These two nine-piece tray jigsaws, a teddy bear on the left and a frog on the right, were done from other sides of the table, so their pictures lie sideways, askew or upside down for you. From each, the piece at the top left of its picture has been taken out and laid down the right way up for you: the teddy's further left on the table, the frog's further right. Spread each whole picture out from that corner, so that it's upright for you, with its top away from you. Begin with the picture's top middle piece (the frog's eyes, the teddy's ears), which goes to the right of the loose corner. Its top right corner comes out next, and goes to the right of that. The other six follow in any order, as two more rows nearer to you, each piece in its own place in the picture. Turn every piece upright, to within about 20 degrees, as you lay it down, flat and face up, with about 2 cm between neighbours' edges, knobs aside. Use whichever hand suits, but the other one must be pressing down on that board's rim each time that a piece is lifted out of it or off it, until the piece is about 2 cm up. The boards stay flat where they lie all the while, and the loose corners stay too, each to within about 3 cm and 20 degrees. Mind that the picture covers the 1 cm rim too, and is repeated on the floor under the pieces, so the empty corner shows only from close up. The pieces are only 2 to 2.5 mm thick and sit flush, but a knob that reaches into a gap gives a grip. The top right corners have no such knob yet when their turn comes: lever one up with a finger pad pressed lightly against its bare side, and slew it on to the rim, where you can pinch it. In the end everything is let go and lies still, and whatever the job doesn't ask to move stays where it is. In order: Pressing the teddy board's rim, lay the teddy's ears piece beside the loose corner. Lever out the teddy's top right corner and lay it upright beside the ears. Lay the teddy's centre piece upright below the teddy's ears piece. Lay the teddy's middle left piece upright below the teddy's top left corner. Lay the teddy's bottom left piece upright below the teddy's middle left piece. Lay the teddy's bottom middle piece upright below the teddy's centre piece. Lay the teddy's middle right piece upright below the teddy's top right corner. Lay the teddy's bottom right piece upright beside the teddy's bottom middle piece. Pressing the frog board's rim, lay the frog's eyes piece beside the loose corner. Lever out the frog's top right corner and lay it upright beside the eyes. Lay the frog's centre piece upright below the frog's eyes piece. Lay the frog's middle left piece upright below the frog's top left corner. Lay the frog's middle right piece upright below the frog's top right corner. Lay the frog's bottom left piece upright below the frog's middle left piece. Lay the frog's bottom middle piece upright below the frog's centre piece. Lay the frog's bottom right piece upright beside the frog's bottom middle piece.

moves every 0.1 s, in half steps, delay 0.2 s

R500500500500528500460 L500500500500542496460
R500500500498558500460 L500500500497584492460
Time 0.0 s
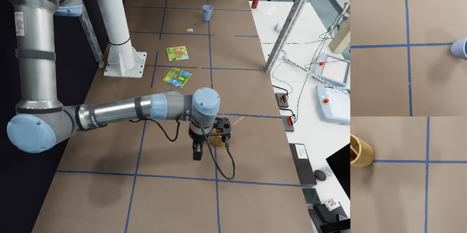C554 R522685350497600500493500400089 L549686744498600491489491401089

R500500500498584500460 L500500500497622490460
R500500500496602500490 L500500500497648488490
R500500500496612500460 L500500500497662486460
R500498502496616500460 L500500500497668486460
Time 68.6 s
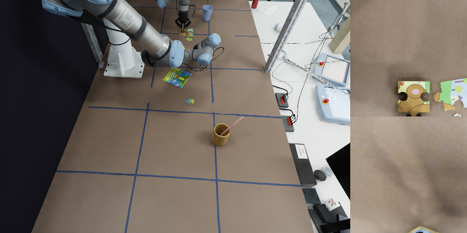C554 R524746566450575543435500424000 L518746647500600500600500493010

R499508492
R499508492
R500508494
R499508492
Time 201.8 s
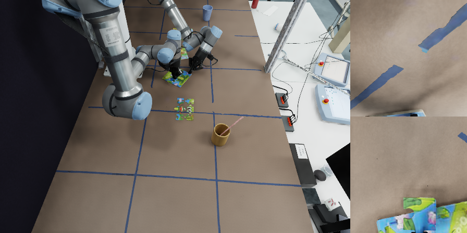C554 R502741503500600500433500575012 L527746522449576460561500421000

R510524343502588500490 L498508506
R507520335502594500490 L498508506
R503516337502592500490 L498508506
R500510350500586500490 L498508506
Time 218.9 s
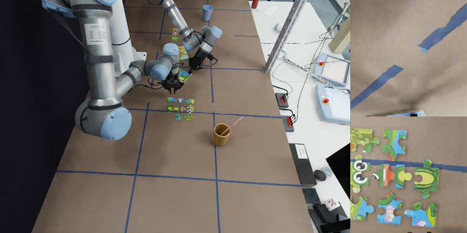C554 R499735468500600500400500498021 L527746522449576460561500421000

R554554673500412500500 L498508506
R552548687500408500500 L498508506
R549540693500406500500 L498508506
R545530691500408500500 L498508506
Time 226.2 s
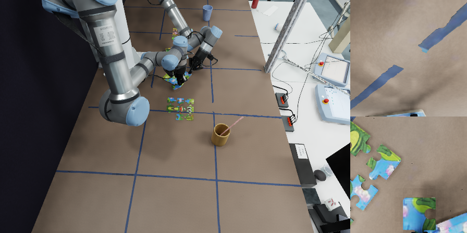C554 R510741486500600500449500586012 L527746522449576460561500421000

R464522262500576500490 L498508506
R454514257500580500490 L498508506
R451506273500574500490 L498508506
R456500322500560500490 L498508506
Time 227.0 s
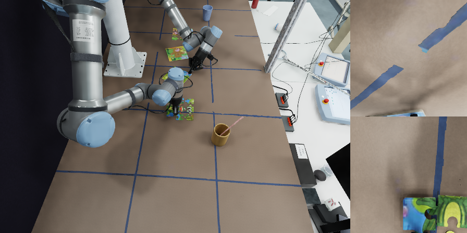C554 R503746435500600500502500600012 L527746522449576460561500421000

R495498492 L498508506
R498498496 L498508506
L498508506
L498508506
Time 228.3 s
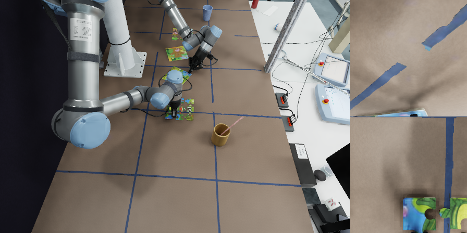C554 R501746431500600500506500600012 L526745522449576460562500421000

R500500502500500500509 L504484504
R500494502500500500508 L504476504500500500540
R500488500 L504468504500500500540
R500484500 L504460504500500500540
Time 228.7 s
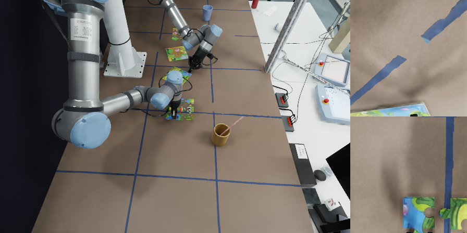C554 R501747431500600500506500600022 L526743522449576460562500421000

R500482500 L504458504500500500540
R500442498500500500540 L502438504500500500540
R500404500500500500540 L502418504500500500540
R500366498500500500540 L502400504500500500540
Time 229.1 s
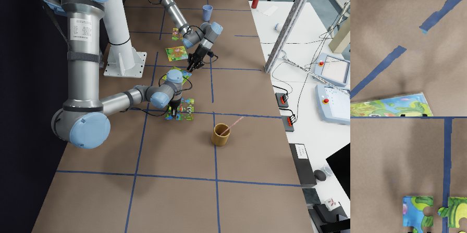C554 R501745432500600500507500600021 L526739522449576460561500421032

R500340498500500500540 L502388506500500500540
R500330498500500500540 L502390506500500500540
R498328498500500500540 L502398506500500500528
R498368498500500500529 L502424506500500500514
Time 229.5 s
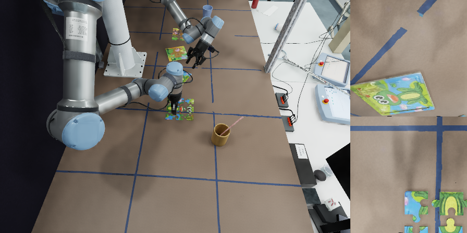C554 R502731432500600500507500600052 L526728522449576460561500421067

R498410498500500500527 L504450504500500500508
R498450498500498500524 L504472504
R498474500500498500512 L504486504
R500488500 L504494504
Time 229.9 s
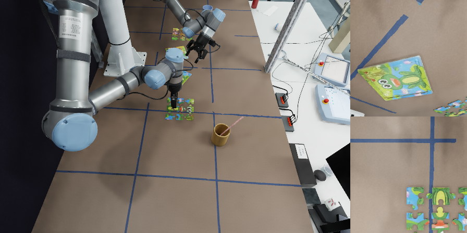C554 R502714432500600500507500600081 L526718522449576460561500421088

R500496500 L504498504
L502500504
hold
R500504500
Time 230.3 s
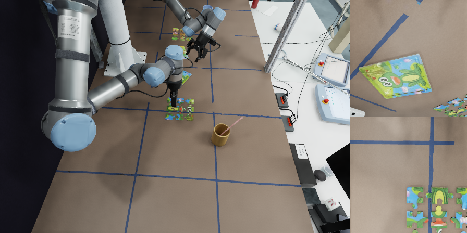C554 R501712432500600500506500600088 L526717522449576460561500421088

R500504500
R500504500
R500504500
hold
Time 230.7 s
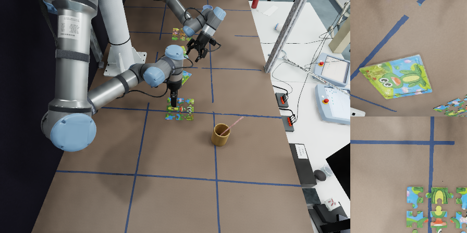C554 R501712432500600501506499600088 L526717522449576460561500421088

hold
hold
hold
hold
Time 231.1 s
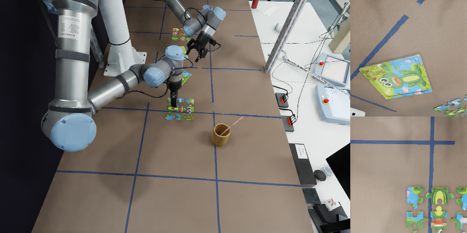C554 R501712432500600500506500600088 L526717522449576460561500421088

hold
hold
hold
hold
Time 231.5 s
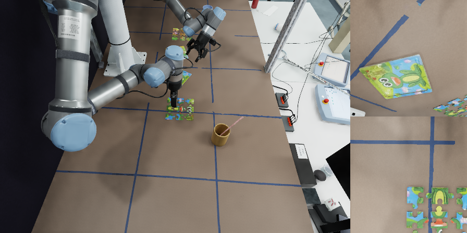C554 R501712432500600500506500600088 L526717522449576460561500421088

hold
hold
hold
hold
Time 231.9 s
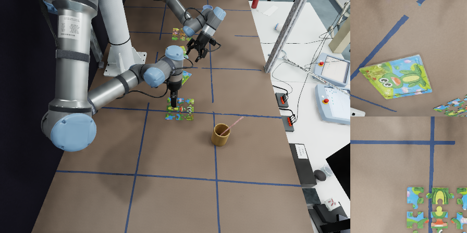C554 R501712431500600500506500600088 L526717522449576460561500421088

hold
hold
hold
hold
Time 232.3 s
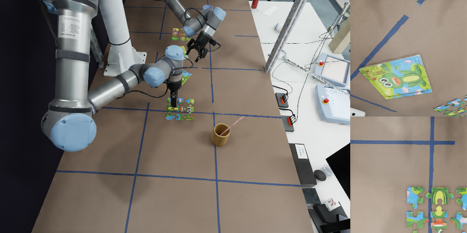C554 R501712432500600500506500600088 L526717522449576460561500421088

done
